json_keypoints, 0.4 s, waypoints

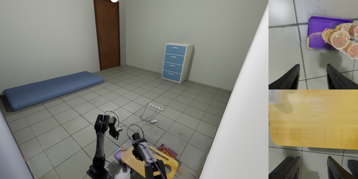R 218 -5 154, 29 12 -95, -2 -99 -14, 40. L 335 375 12, 11 -16 -98, -17 -98 14, 40. Camera -334 -338 1061, 73 52 -44, 58 -82 0
{"right": {"points": [183.4, -20.1, 268.4, 218.4, 24.1, 158.4, 217.0, -34.9, 150.3]}, "left": {"points": [322.4, 393.9, 130.3, 330.4, 345.5, 16.7, 340.5, 404.5, 8.3]}}

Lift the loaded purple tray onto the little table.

{"right": {"points": [168.8, 95.0, 203.5, 200.1, 143.7, 94.2, 194.7, 85.5, 83.0]}, "left": {"points": [386.3, 433.1, -3.3, 367.4, 374.3, -110.4, 381.5, 430.0, -126.8]}}
